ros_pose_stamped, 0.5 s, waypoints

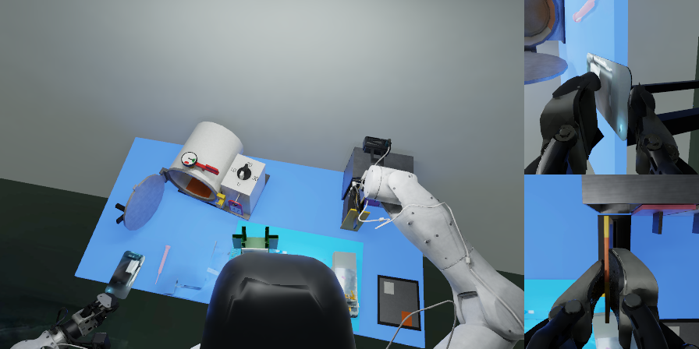R 561 -286 248, 50 -7 -86, -14 -99 0, 3. L 230 452 24, 69 -63 -35, -40 6 -91, 20. Camera 64 4 1167, 48 2 -87, 5 -100 1
right_pose: {position: {x: 0.5609, y: -0.2865, z: 0.2484}, orientation: {x: 0.963, y: -0.070, z: 0.261, w: 0.019}}
right_gripper: {position: 0.0028}
left_pose: {position: {x: 0.2299, y: 0.4524, z: 0.0244}, orientation: {x: -0.414, y: 0.708, z: -0.546, w: 0.170}}
left_gripper: {position: 0.0205}

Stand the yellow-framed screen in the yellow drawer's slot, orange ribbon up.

right_pose: {position: {x: 0.5611, y: -0.2882, z: 0.2491}, orientation: {x: 0.963, y: -0.071, z: 0.261, w: 0.020}}
right_gripper: {position: 0.0000}
left_pose: {position: {x: 0.2325, y: 0.4665, z: 0.0144}, orientation: {x: -0.411, y: 0.723, z: -0.525, w: 0.178}}
left_gripper: {position: 0.0199}
